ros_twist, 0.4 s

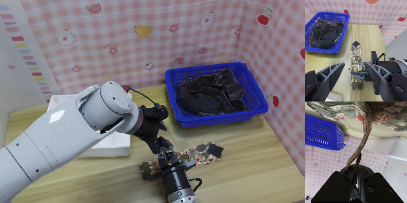R 448 -89 116, 100 0 0, 0 97 -23, 4. L 435 -94 185, -1 -62 -78, -100 1 0, 55. Camera 96 47 800, 61 -17 -78, -27 -96 0

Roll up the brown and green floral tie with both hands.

right_twist: {linear: {x: 0.000, y: 0.000, z: 0.000}, angular: {x: 0.00, y: 0.00, z: 0.00}}
right_gripper: {position: 0.000}
left_twist: {linear: {x: -0.001, y: 0.048, z: 0.052}, angular: {x: -0.02, y: 0.00, z: 0.00}}
left_gripper: {position: 0.056}
